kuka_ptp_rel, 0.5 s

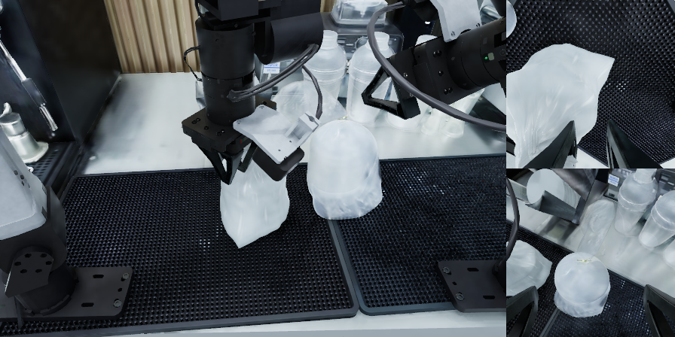R joints 70 42 48 -52 31 25, 154 -140 229, 69 38 -62, 52 -86 4, 93. L joints -66 87 71 -72 -1 64, 110 69 131, 1 -1 -100, -77 64 -2, 28. Camera -237 51 427, 76 -1 -65, -2 -100 0

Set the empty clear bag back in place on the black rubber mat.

R: GRIP(92.3)
L: PTP_REL {A1 7.42, A2 -18.10, A3 -7.61, A4 -2.15, A5 -0.87, A6 7.67}
L: GRIP(28.0)
